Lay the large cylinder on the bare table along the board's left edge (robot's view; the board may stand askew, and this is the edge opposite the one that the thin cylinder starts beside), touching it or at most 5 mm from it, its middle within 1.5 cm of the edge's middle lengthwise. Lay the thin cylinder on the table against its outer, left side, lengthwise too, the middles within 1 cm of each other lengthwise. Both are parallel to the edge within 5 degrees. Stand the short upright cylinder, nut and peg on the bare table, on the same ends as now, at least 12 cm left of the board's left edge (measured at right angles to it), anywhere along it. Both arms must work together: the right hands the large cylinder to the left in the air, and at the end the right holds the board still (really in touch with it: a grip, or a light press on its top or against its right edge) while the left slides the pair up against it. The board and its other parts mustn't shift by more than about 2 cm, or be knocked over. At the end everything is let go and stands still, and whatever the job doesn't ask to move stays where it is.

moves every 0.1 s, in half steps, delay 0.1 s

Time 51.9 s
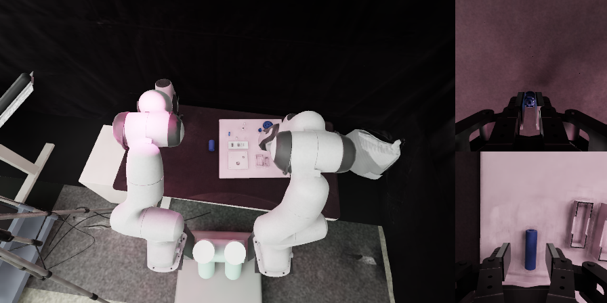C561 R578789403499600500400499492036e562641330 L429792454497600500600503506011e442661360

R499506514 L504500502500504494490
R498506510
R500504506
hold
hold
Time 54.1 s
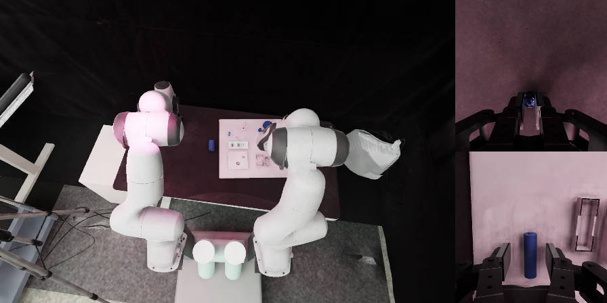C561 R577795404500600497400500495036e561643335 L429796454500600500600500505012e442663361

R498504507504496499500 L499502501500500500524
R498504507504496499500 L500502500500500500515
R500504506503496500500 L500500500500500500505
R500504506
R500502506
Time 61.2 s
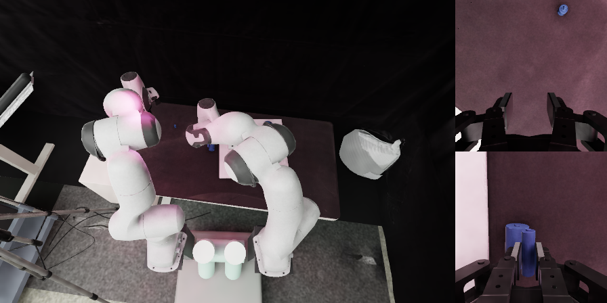C561 R479783417497600500400497495013e526652333 L399774448501600502557501418036e427651349

R459534526498506494490e437548510 L469490466496534504500
R472526522498506494490e442540501 L476490467496526504500
R478524520499504493490 L476490467496530504500
R485522516499502493490 L478490466497534503500
R489520515 L479490468497534503500
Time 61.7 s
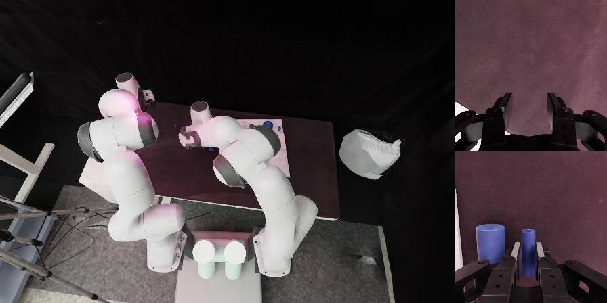C561 R474790419498600500400498498013e519658335 L394774446501600501541501409036e425650348

R495512515e464524492 L483490469497526503500
R499502517e465520488 L482490471496528504500
R498494515 L483490472496530504500
R495490512 L483490472496534504500
R495488510 L486490472497528503500
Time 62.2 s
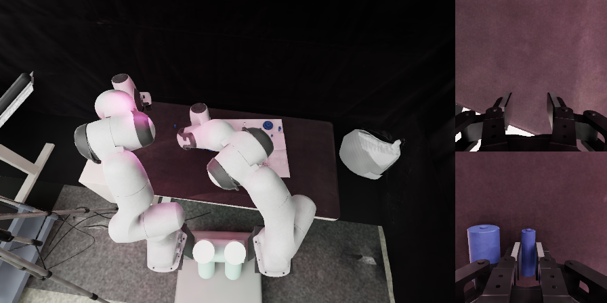C561 R473793420499600500400499498013e514661334 L391774445501600501524501403036e423650348

R498488510e477510483 L486490472497536503500
R500488508e474510483 L486490472498544504500
R500488508 L489490472497536505500
R495490507 L493490474497522505500
R495490507 L499490477497512505500
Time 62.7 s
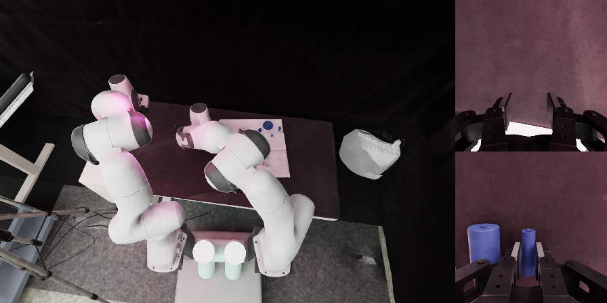C561 R473793420499600500400499498013e512661332 L389774444501600501505501400036e421650347

R497490508 L500490479497508503500
R500488508 L500492479497506503500
R500488508 L499492477
R498488507 L499492477
R498488507 L500492479
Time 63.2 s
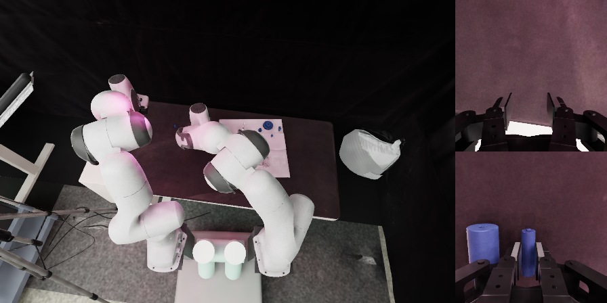C561 R474793420499600500400499498013e512661332 L389774444501600501503501400036e421650347

R498488507 L500492479
R495490507 L500492479
R497494505 L500492479
L500492479
L500492479
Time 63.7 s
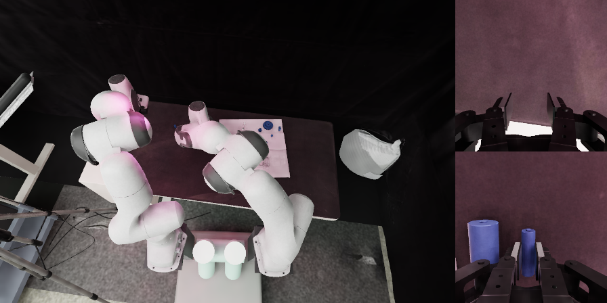C561 R473791421500600499400500498013e511662332 L389774443501600501502501400036e421650346

L501492483
L501494489
L500496494
hold
hold
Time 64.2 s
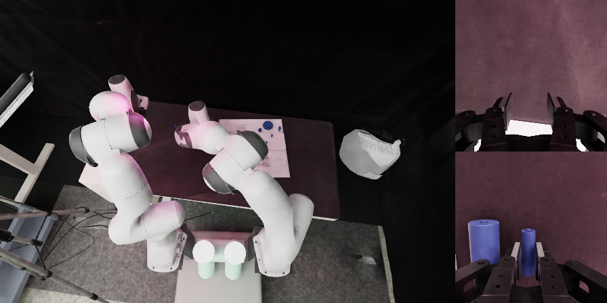C561 R473792421500600499400500498013e511662332 L389773441500600500501500400036e421649345

hold
R500508500
R500516500
R501516501
R500520503
R498520504e482516498
R497518505e480516496
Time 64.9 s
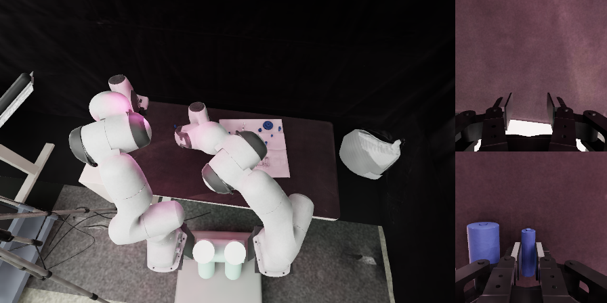C561 R473794420501600498400501499013e510663332 L389773441500600500501500400036e421649345

R498516507
R500516506
R500514506
R502512506
R502508506
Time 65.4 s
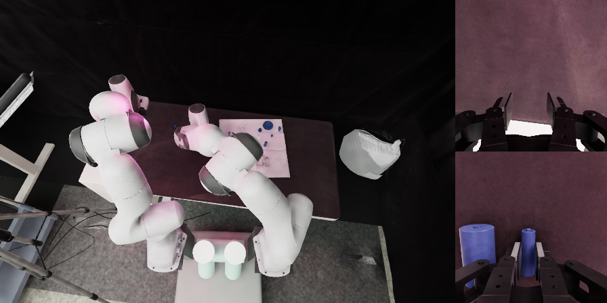C561 R473797420501600498400501499013e508665332 L389773441500600500502500400036e421649345

R502506506e490506495
R501504504501498501517e492506494
R501502504501498501517
R501502501501498501517
R501502501501498501509
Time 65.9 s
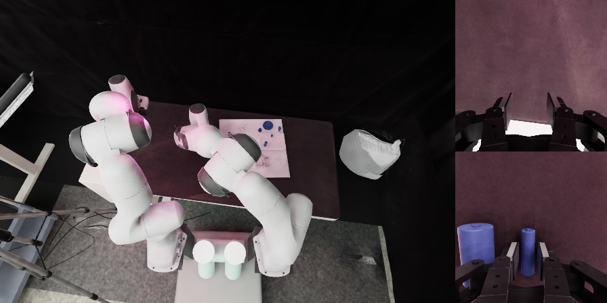C561 R473797421500600499400500499029e507666331 L389773441500600500502500400036e421649345

R503502503
R504502502
R504502502
R504502502
R504502502
R504504502
R504504502
R504504502
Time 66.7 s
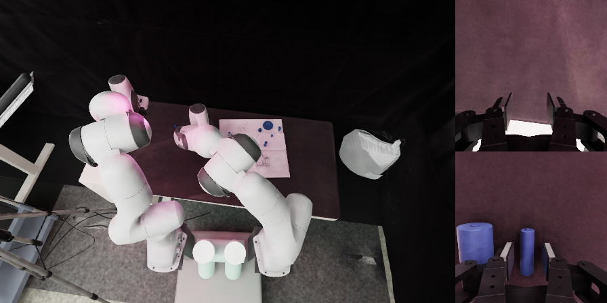C561 R473797421499600499400499498030e506666331 L389773441500600500502500400036e421649345

R504502502
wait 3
R503496500
R503490497
R503480497
R503472497
R500454494
R500442492e509468471
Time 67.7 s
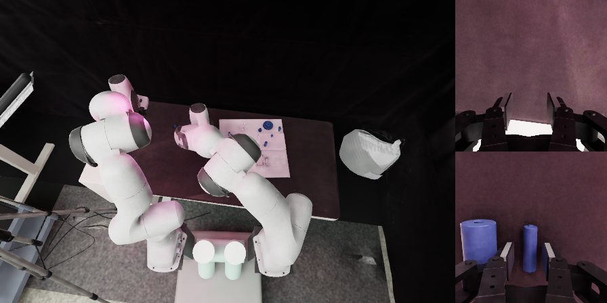C561 R473796422500600500400500498030e507665330 L389773441500600500502500400036e421649345

R511422488e518456466
R521408484
R547414480496502501516
R574426475494502500516
R588442473494500500514
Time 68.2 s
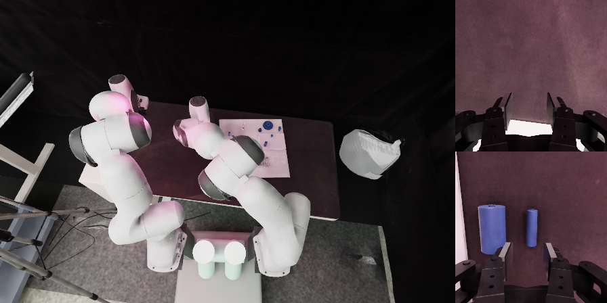C561 R476783425499600502400499499041e509660327 L389773441500600500502500400036e421649345

R601462469495498497505
R605474468495498497500
R608482468495498497500
R580486472
R579488475
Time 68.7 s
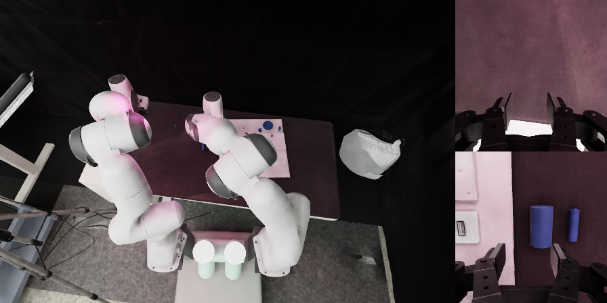C561 R494778424500600500400500500046e516654325 L389773441500600500502500400036e421649345

R582490478
R595492480
R576494480
R581492479
R583492479
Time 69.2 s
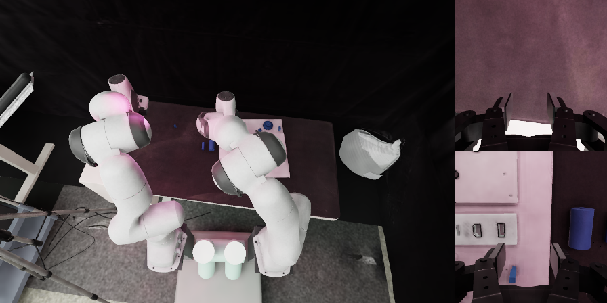C561 R507778423500600500400500501046e521650326 L389773441500600500502500400036e421649345

R593492479
R573494480
R576494480
R579494481
R589494480
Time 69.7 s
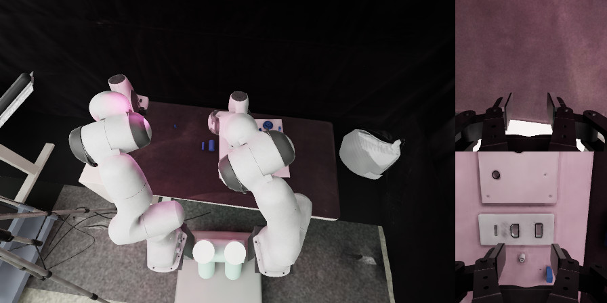C561 R522778423500600500400500501046e525648327 L389773441500600500502500400036e421649345

R571494480
R573494480499498501500
R576494480
R589496480
R568496480
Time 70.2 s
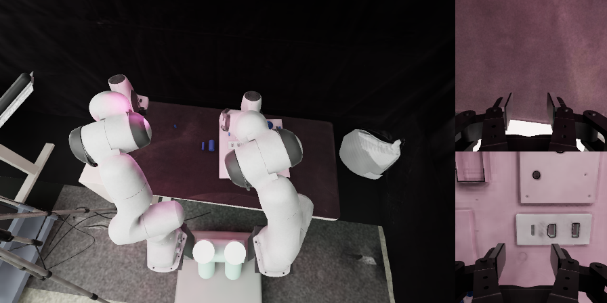C561 R536778424500600500400500501046e530647328 L389773441500600500502500400036e421649345

R571498480
R573502480
R579504481
R583512479e546488510
R576518480e540492512
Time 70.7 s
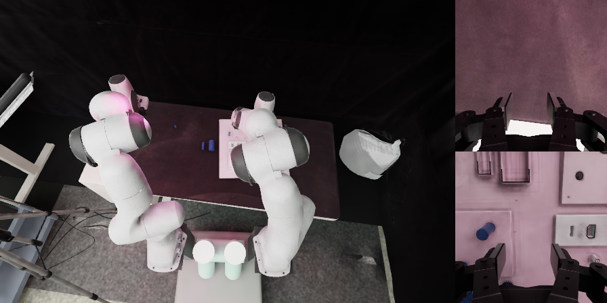C561 R551778423500600499400500501046e534646330 L389773441500600500502500400036e421649345

R562520482
R534516484
R519520486
R508526488501498501500
R508530488
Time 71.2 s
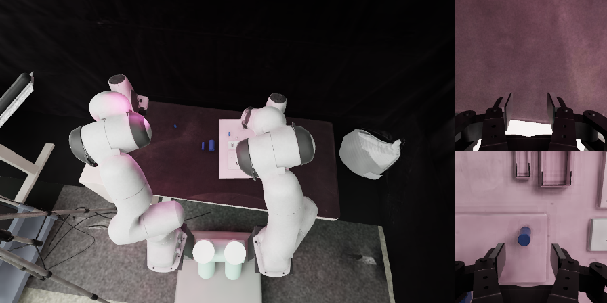C561 R561781422500600499400500501046e538646333 L389773441500600500502500400036e421649345

R509532489
R509532489
R505530490
R500528492
R499526493
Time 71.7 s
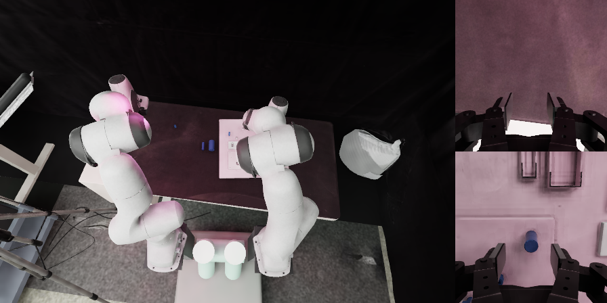C561 R563784422500600500400500501046e538648335 L389773441500600500502500400036e421649345

R498526494
R498522494
R498518494
R496512496
R495510497
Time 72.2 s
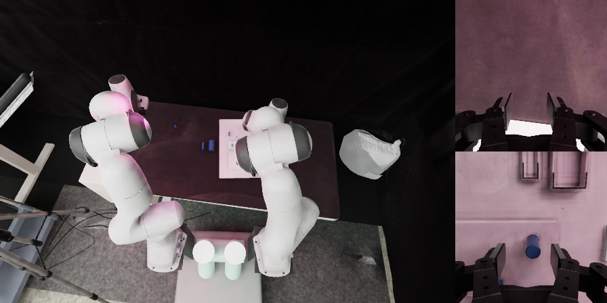C561 R564787421500600500400500501046e537649336 L389773441500600500502500400036e421649345

R495508497
R495508497
R495508497
R495508497
R495508497
R496508496
R499506496
R500502497
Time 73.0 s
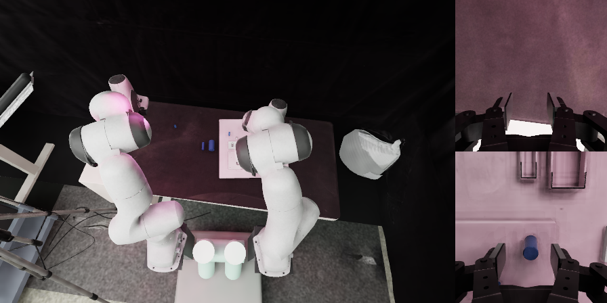C561 R563788421500600500400500500046e537649337 L389773441500600500502500400036e421649345

R500502497
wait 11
R499500499
R497500497
hold
hold
hold
hold
R499498499500502500460
R499498499500502500460
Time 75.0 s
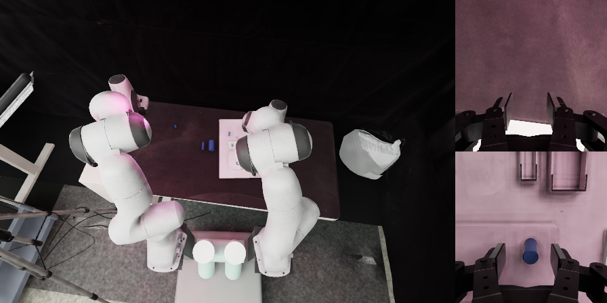C561 R563788421500600500400500500043e537649337 L389773441500600500502500400036e421649345

R499498499500502500460
R499498499500502500466
R499498499500502500475
R499498499500502500484
R503498500499502499486
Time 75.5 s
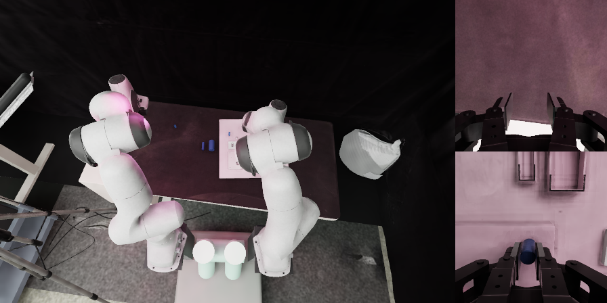C561 R562788421499600500400499500014e537649337 L389773441500600500502500400036e421649345

R501498499499500499486
R501498499499500499486
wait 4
R502492496
R502486493
R502478493499494499490
R502470493500486500490
R502458493499480501490
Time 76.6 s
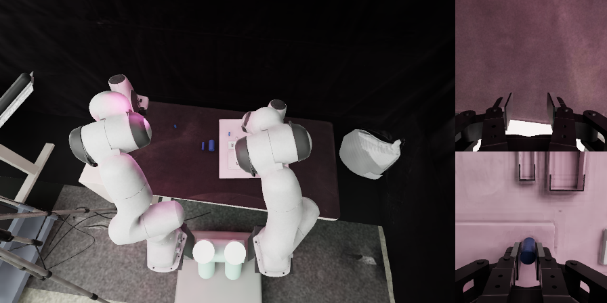C561 R562787421501600500400501499014e537648335 L389773441500600500502500400036e421649345

R502448493499476501490
R489434488497474503490
R473426481497472503490
R445434468498474504490
R422446460497476505490
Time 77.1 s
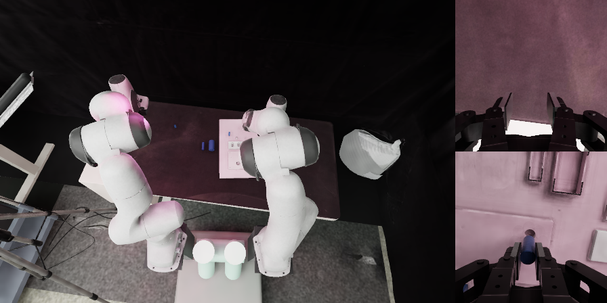C561 R560777421502600501401502485014e541643329 L389773441500600500502500400036e421649345

R418460455497480505490
R412474452496484504490
R415482453496484501490
R414488451496484501490
R437490462497488500490
